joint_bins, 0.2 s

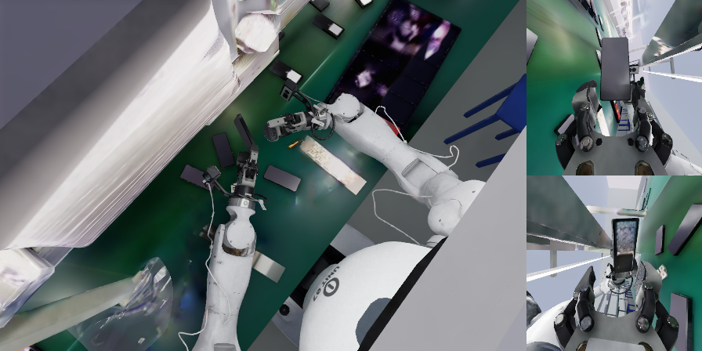R joints -79 -59 90 -75 35 -17 66, 458 -230 177, 56 82 13, 13 7 -99, 72. L joints 49 -75 -20 -79 -18 -7 2, 453 -148 161, 53 -84 -8, -22 -23 95, 57. Camera 274 6 952, 13 -15 -98, -76 -65 0

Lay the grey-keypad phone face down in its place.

120 132 134 120 132 130 129 154 114 121 136 143 142 138 124 77
